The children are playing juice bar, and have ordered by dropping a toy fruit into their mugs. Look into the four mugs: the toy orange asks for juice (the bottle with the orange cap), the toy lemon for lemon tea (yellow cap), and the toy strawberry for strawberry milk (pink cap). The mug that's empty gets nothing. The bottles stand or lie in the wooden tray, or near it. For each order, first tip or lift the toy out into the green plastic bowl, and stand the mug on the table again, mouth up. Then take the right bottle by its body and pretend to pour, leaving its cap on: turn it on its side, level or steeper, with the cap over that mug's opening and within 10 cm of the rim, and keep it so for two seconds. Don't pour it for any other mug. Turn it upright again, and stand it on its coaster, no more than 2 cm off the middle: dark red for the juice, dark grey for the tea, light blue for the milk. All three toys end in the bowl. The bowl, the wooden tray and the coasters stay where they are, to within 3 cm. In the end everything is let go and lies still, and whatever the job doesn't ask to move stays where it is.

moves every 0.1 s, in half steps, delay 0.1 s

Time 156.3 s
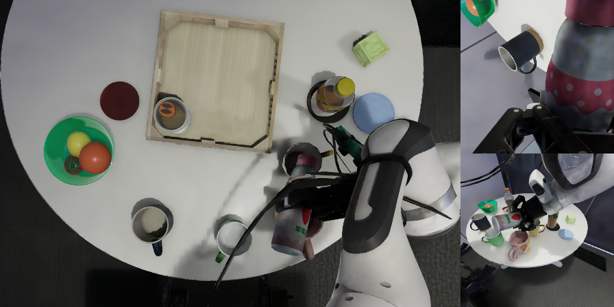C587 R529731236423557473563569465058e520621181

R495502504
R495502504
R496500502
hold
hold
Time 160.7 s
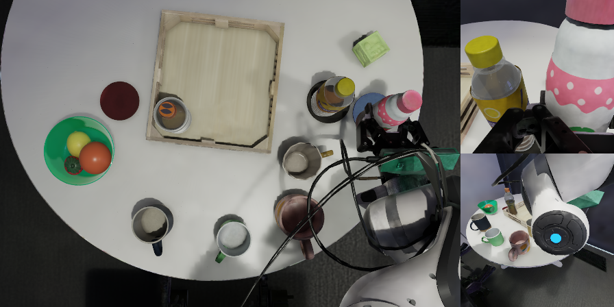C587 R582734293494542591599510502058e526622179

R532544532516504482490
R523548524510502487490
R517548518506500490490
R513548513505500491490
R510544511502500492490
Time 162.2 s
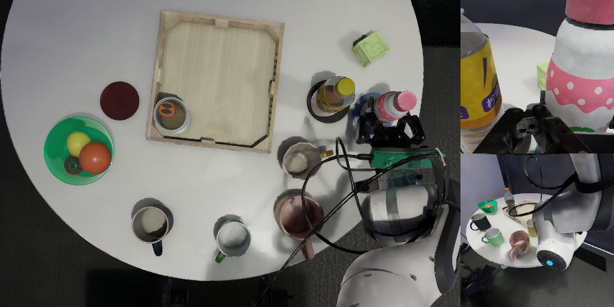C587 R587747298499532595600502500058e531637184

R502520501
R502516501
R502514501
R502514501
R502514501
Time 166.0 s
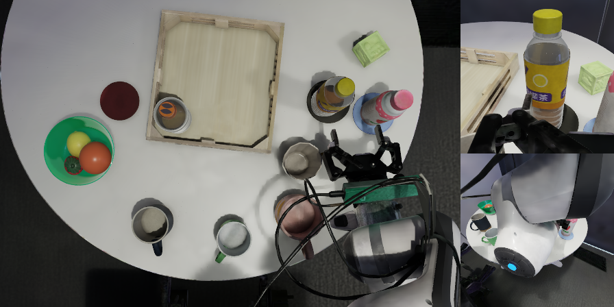C587 R566735282487535593599502513088e526615174

R416476488503482502500
R416478488503480502500
R411480488502480501500
R401480489502476501500
R417480489502480501500
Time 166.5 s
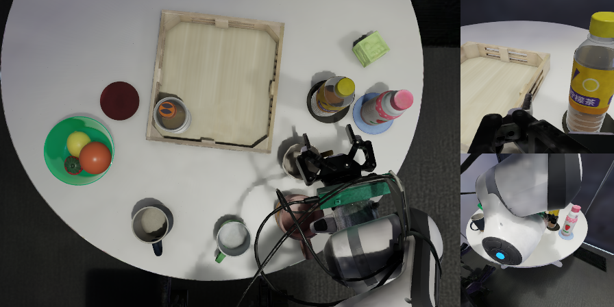C587 R550735281477535591597503524088e522612173

R415482490503480502500
R412484491503478502500
R401486489503476502500
R419486490503480502500
R416486491503480502500
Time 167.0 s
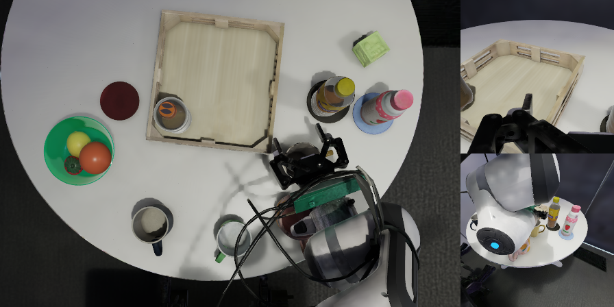C587 R534735280466535587594503535088e519611173

R413484489504478500500
R404486488504476500500
R422484490504480500500
R418486492503478502500
R415486490504478500500
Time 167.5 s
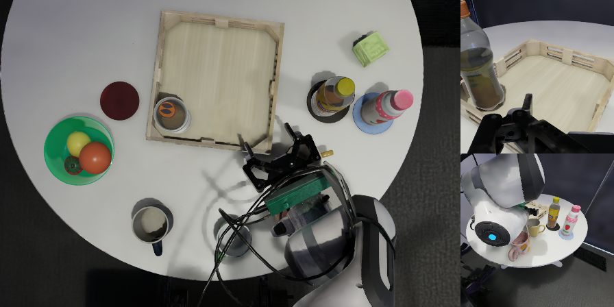C587 R519736279456534583589503546088e516610174

R406486489504474500500
R424486491504480500500
R421488491504478500500
R416488491504478500500
R422490490504478500500
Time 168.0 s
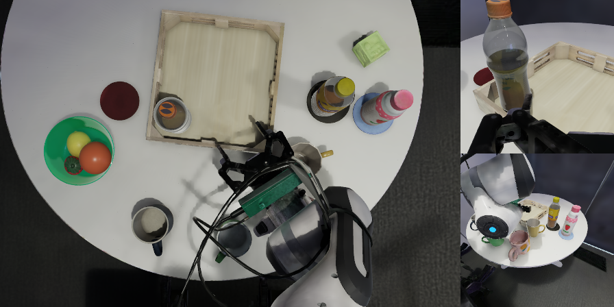C587 R504736278447534578583502556088e514610175

R424492491503478502500
R433494491503480502500
R441496492503482502500
R456496494503486502500
R463498496503488502500
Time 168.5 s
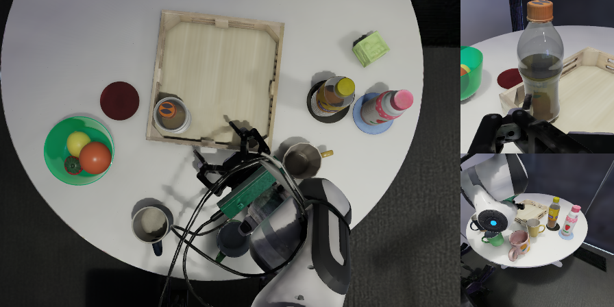C587 R491736277439533572576501565088e511610176

R469498497503490502500
R472500497503490502500
R472500497503490502500
R473502498502490501500
R475502499501492503500
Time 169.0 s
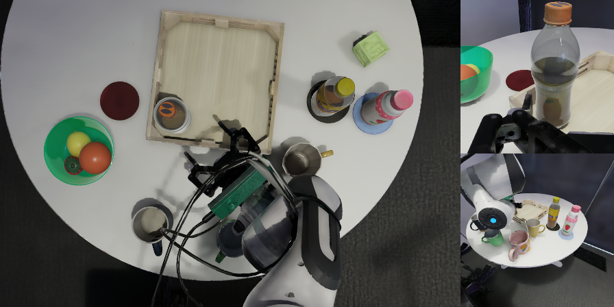C587 R486736276436533569573500568088e510610177

R475504499501492503500
R481504500501492503500
R487504499501494503500
R492502502
R494502501
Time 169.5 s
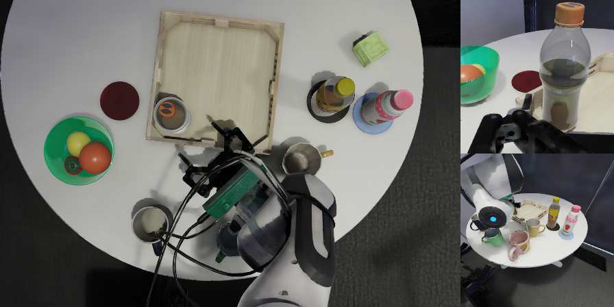C587 R484737276434533568572500570088e509610177

R494502501
R494502501
R496500502
R498500503
R501500506
R503500507
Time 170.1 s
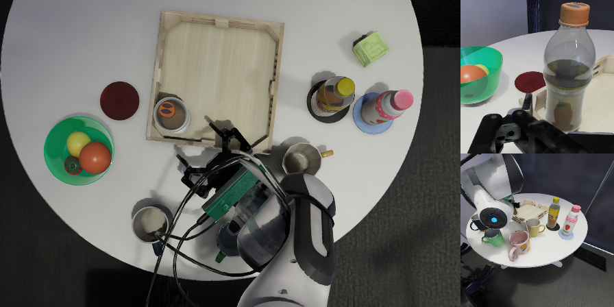C587 R482737275433532567571500571088e509610177

R504500505
R503500502
hold
hold
hold
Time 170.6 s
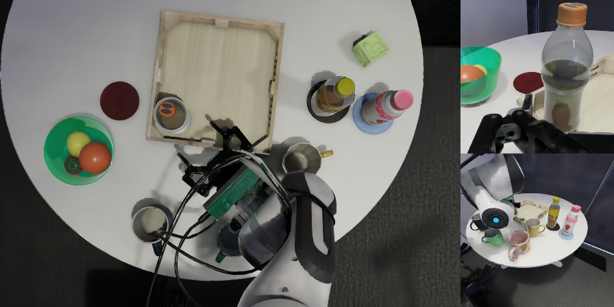C587 R483737276433532567570500571088e509611178

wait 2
R486506515
R473514528
R458522545
R447528556
R446532561
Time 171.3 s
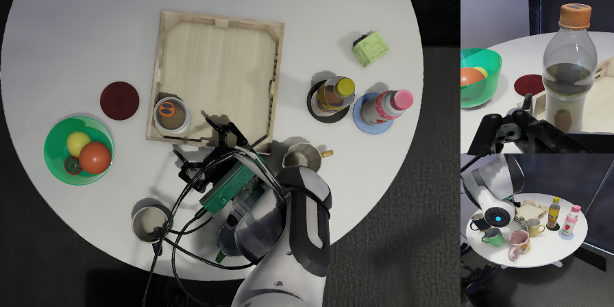C587 R480737279431531566569500572088e508613179

R448536562
R458532557
R469528551499506497500
R479524541499506497500
R486520534499506497500
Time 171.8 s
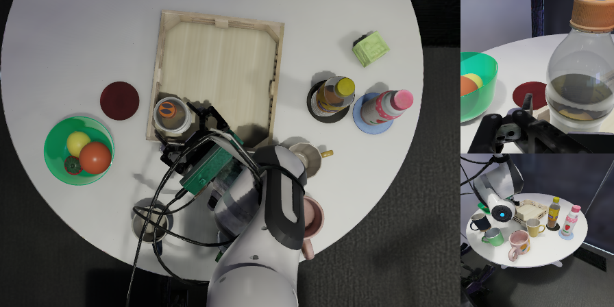C587 R470741286430531565568500573088e505618184

R494514525497506498500
R498510518497508498500
R501506514497508498500
R500506512498506496500
R499506509498506496500
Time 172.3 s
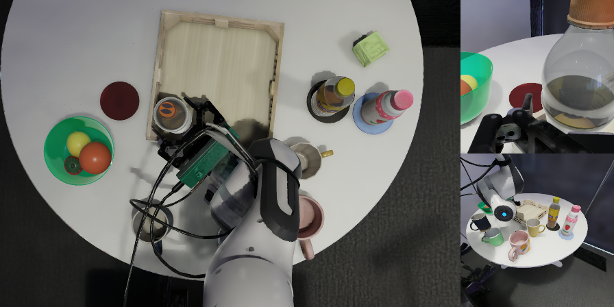C587 R469743289431530565568500573088e504621186

R499506509498506496500
R499504506498506499460
R500502504500504500460
R502502501501502498460
R503502499501500498460
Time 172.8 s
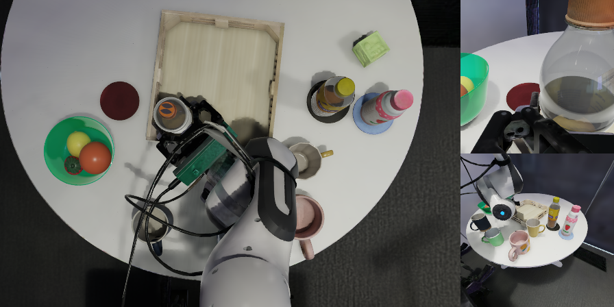C587 R468743290433532567570501571072e504621186

R503502499501500498460
R503502499501500498460
R503502499501500498460
hold
hold
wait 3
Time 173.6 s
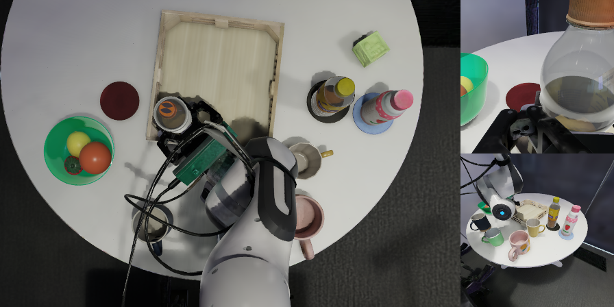C587 R468743291433532567571501571067e504621186

hold
R503488499
R503474499
R503454499
R501436498
R499424497
R494416494
R493422489
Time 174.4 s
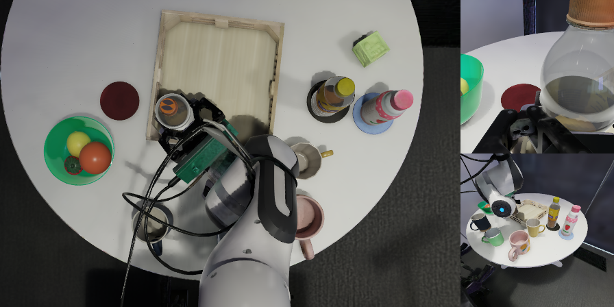C587 R470740292434533568571498570067e504619185

R491432485499498506490
R490448482496498507490
R488458481496498507490
R488464481496498507490
R489466484496496507490
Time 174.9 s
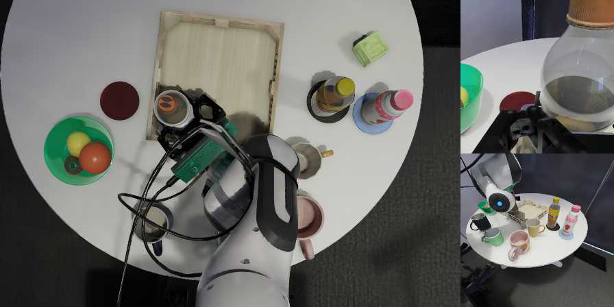C587 R470735292435533568571497570067e503615183

R491466485498496508490
R490464487498496508490
R490466487499496506490
R491472488499498506490
R494482491
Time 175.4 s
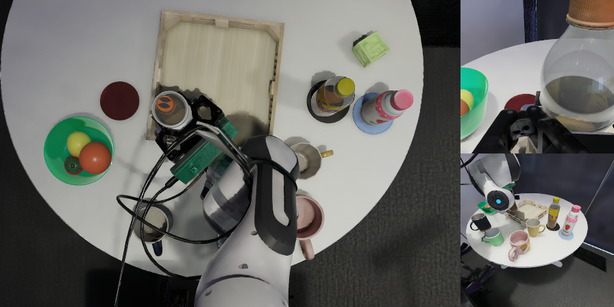C587 R469733291434533567571499571067e503614181

R499492494
hold
R502506501
R502508504
R499506506
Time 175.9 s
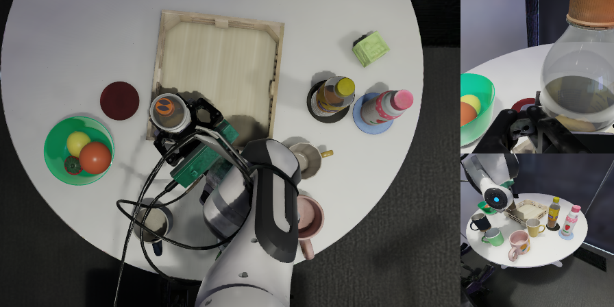C587 R469730290433532567571501571067e503611180

R499506506
R499506506
R513500501507496493490
R526494495512494484490
R551486486521490473490
R569476479528488466490
R582470470532486459490
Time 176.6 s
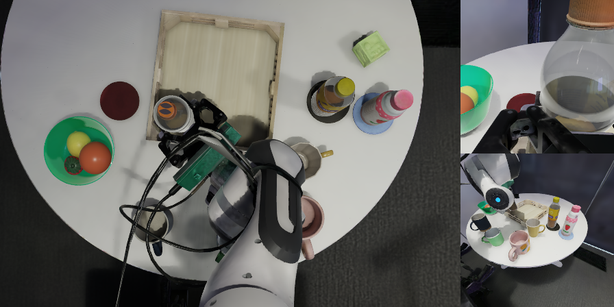C587 R472731289433533566568493573067e504611179

R586466463534484455490
R586466456535484454490
R582468454537484455490
R580472453537484455490
R580474453538482453490
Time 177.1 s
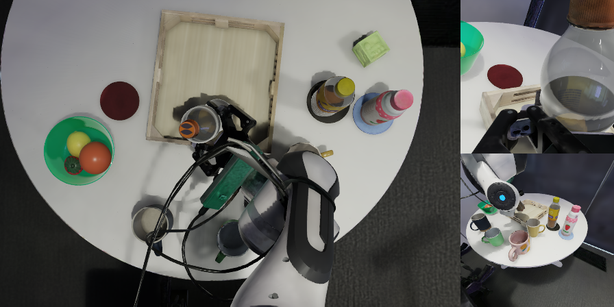C587 R488728284435537567555462574067e506607175

R579476455537482452490
R581476456537482452490
R580478458537484452490
R580478458538482453490
R580480458538482453490
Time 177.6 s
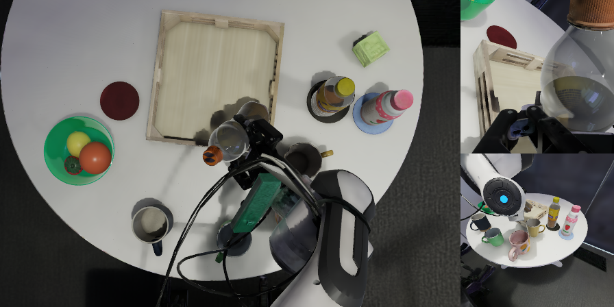C587 R503726278439540568533435568067e509604171

R580482458538482453490
R582484459538484453490
R582486459537484452490
R581490460537482452490
R581492460537482452490
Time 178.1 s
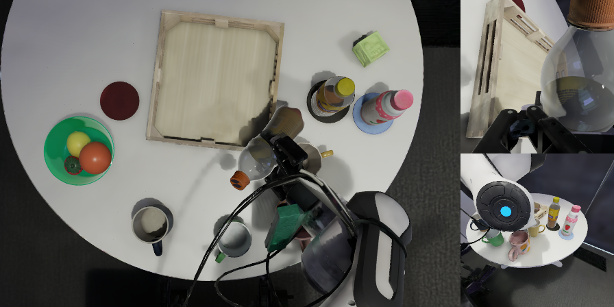C587 R518726271443541571506416554067e513603168

R580496462538482453490
R581502463538482453490
R581508463537482452490
R582514466535482454490
R559514477526486465490
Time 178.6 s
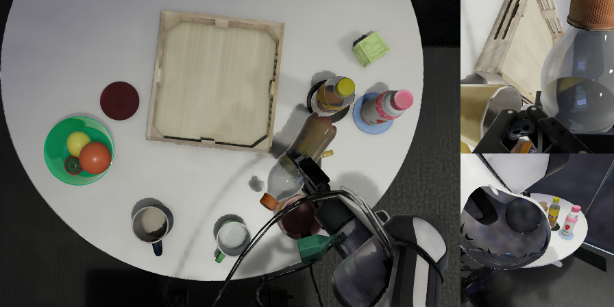C587 R533726264447541574478409534067e517603166

R555514482524488468490
R551514489523488470490
R546512493519488472490
R545512495518490474490
R544510497517490475490
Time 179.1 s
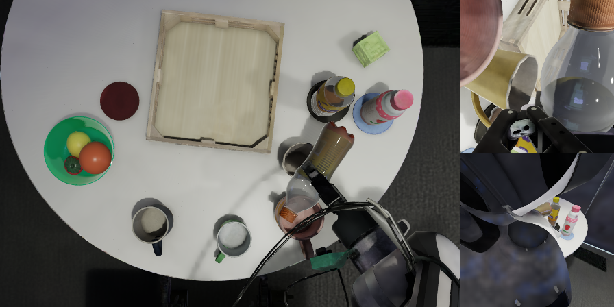C587 R541728259449540576461410521067e521605166

R540510496516492477490
R534508498514492481490
R532508498512494484490
R531508500512494484490
R531508500510494483490
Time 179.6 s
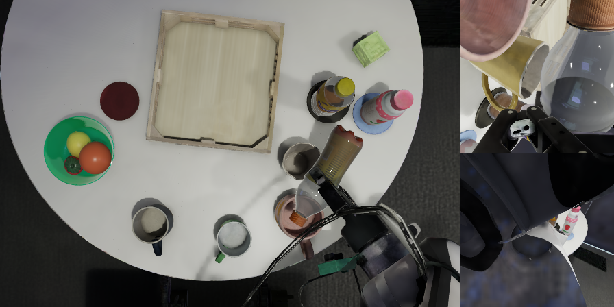C587 R546729258450539577453413514067e523606166

R527506502509494485490
R525506501508494486490
R524504503508494486490
R521504504507496488490
R518504504506496490490
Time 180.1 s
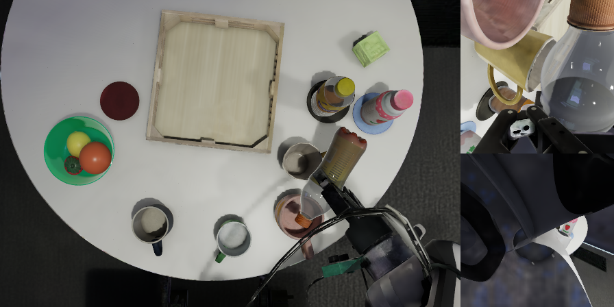C587 R548730257450539577449415510067e524607167

R516504505505498491490
R516502505504498493490
R516502505504498493490
R514502504503498495490
R510502504
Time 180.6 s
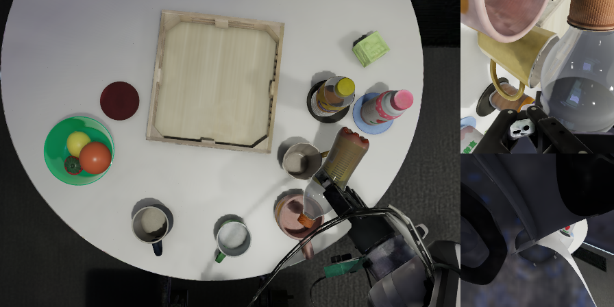C587 R550730257450539578447416508067e524608167

R503502502
hold
hold
hold
hold
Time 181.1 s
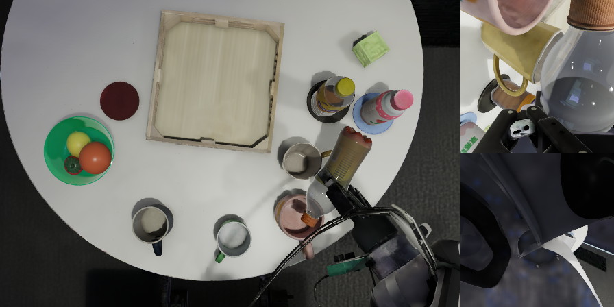C587 R551730257450539578446416507067e525608168

hold
hold
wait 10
R480496506492500505490
R458494514485500509490
R431488524474500515490
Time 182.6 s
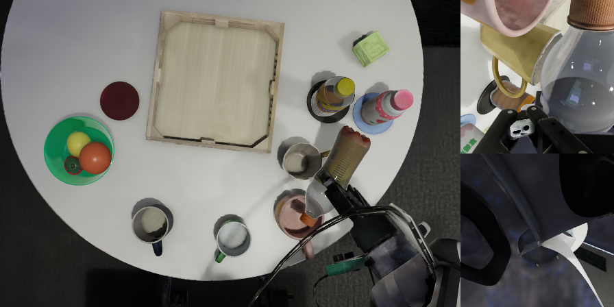C587 R549731258450539577447416508067e524608168

R416484530466502517490
R422482527470502514490
R419480525467504515490
R418482522466504517490
R428486517467504515490
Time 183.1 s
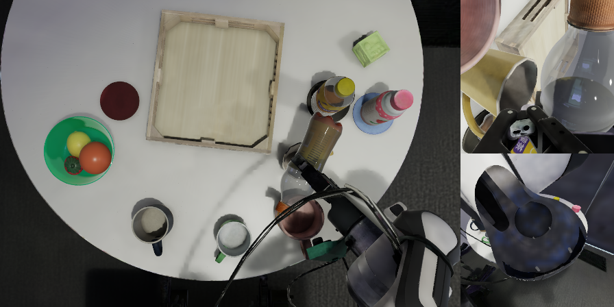C587 R535729263444546569455413522067e517606169

R425486519466504517490
R420488524465506516490
R427490523467506515490
R422490527466504517490
R420490531465504516490
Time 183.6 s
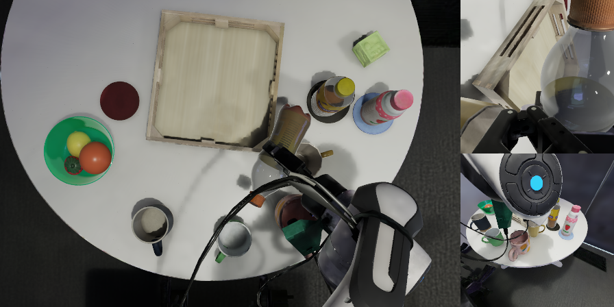C587 R520728267438552559465415539067e511603169

R432492531467504515490
R427492535467504515490
R423492537465504516490
R431496535467506515490
R428498538467506515490
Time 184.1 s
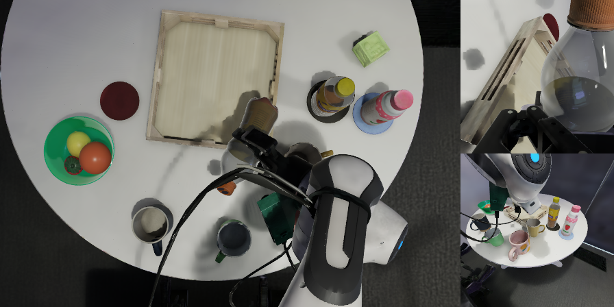C587 R504726271432556547474421556067e506603170

R424500540465504516490
R432504538467504515490
R427506542466504517490
R421508545464504520490
R427508542467502520490
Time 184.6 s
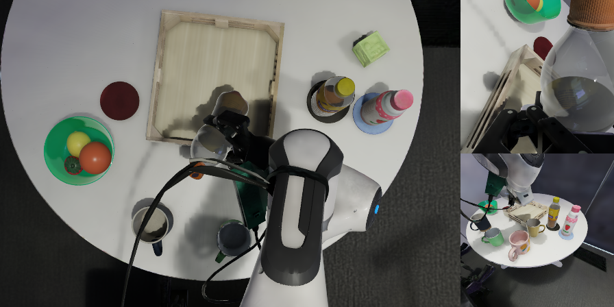C587 R490724276427557537482432571067e502604173

R422508543466502521490
R419508544464502520490
R427506542467502520490
R421508545466500521490
R417508548465500523490
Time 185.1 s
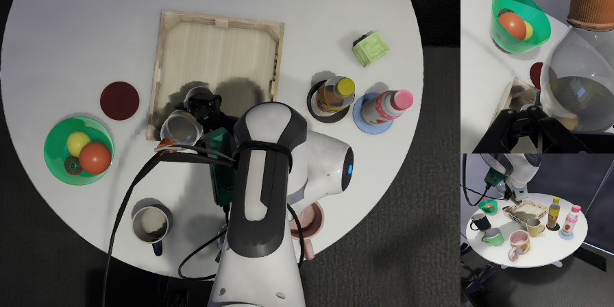C587 R475723281421555526489446584067e500609178

R423508544466502521490
R421512545466502521490
R415514546463502522490
R422512543467500520490
R420518547466500521490
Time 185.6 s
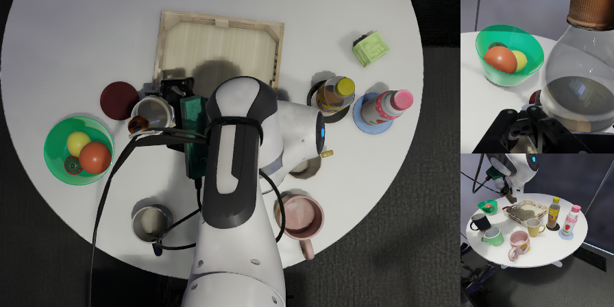C587 R460723286415550515495463593067e497616184

R417522548465500523490
R425524546468502522490
R422534546468502522490
R420538547466502521490
R440530541474502519490
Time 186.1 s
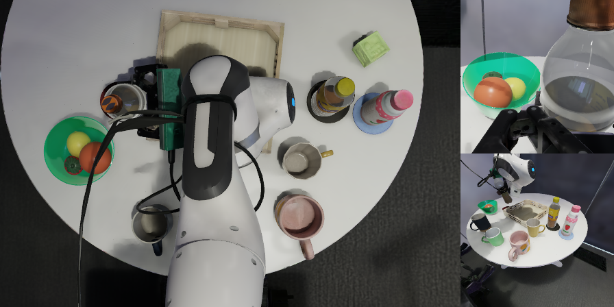C587 R446726291410543506498482598067e496626190

R447532540478502517490
R454534537480502518490
R459534536481504516490
R463536534483504516490
R471536529487504513490
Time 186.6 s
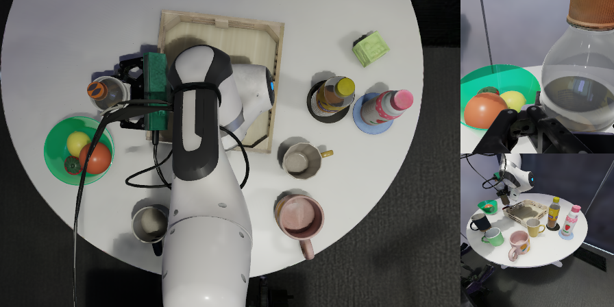C587 R437733294407538500498494600067e494638196

R477532526490504513490
R484528523493504512490
R488524523494504510490
R489520521496504510490
R490518520496504510490
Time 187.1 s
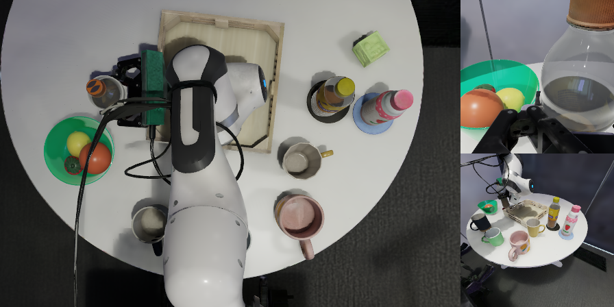C587 R434739295407536499498498600067e494646198

R491512518496504510490
R492512516496504510490
R492512516496504510490
R493508515496504510490
R492510514496504510490
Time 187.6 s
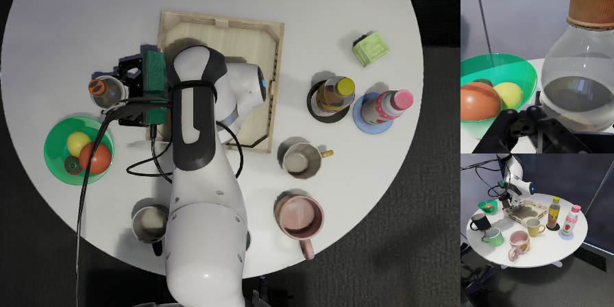C587 R434743296407536498498498600067e494650199

R492510514496504510490
R492510514498504508490
R492510514498504508490
R493510512498504508490
R493510512498504508490
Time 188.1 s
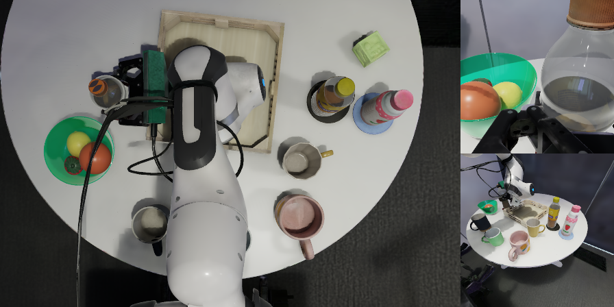C587 R434744296406535498497499600067e494651199

R493510512498504508490
R493510512496504507490
R493510512499506506490
R494510510499504506490
R494510510
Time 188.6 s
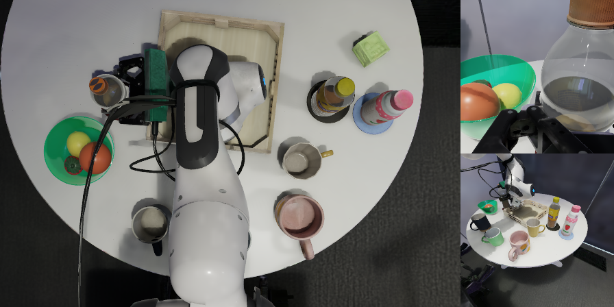C587 R434744297406533498498500600067e494653199

R493510507
R493510507
R493510507
R493510507
R493510507499504502522
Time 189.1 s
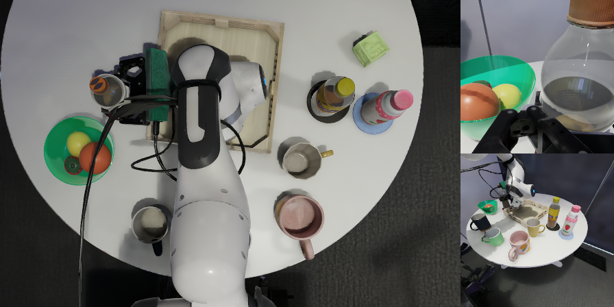C587 R434744297405533498498500600067e495654199

R493510507499504502522
R493510507499504502522
R495508509500504500514
R499506509500504500505
R502500508
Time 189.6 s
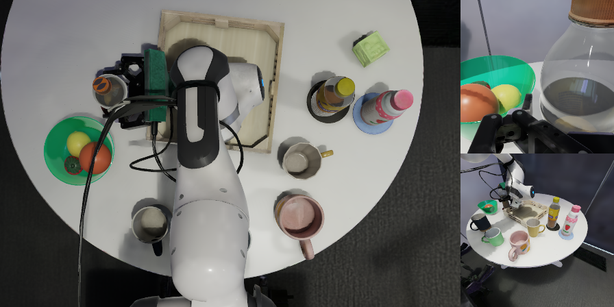C587 R433745297405532498498501600088e495655199

R503498507
R502496504
hold
hold
hold
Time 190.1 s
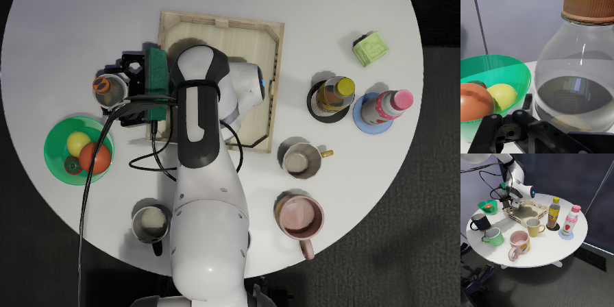C587 R433745298405532499499500600088e495655199

hold
R521492496
R540486496
R560478497
R574472494
R580452488
R579436483
R564424480499494497500
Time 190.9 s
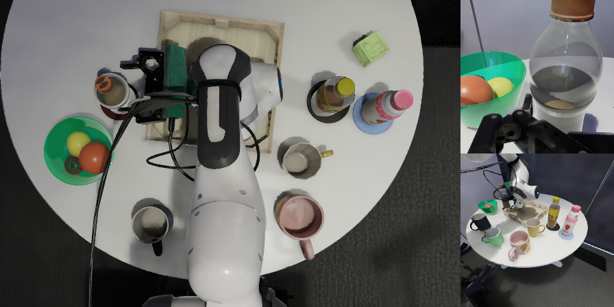C587 R443742300405531502502500600088e499654199

R547418477499494497500
R531424472498492496500
R520434468498492496500
R515452464496492495500
R513466463495494497500
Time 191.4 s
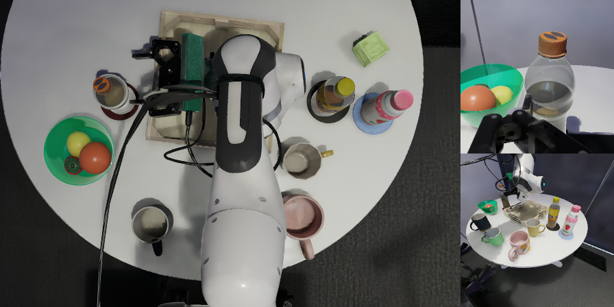C587 R450730302405531503503498600088e502648197

R512480465495494497500
R510488464497494498500
R509492466497494498500
R508494467497492498500
R509492470497492498500
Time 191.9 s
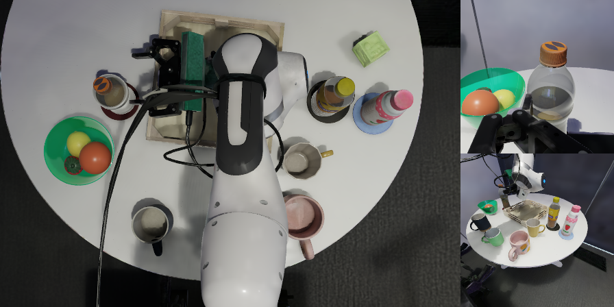C587 R451727302405531503503499600088e502645197

R509492470497492498500
R507492476
R506494483
R502496489
R499498494
